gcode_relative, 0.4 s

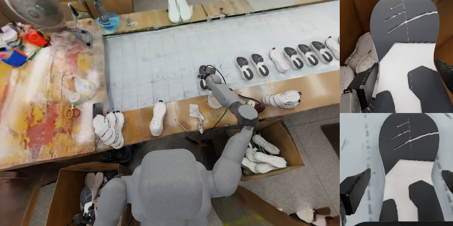R 799 -336 3, 64 -6 -76, -11 -99 -1, 90. L -134 598 -180, 65 12 -75, 36 -92 17, 71. Camera 44 -2 1119, 37 -2 -93, -6 -100 0

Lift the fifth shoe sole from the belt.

T1 G91 G1 X3.2 Y0.1 Z-18.5 A-0.2 B-0.3 C0.2 S52.1
T2 G91 G1 X4.5 Y5.6 Z-64.4 A1.7 B3.3 C1.3 S56.3
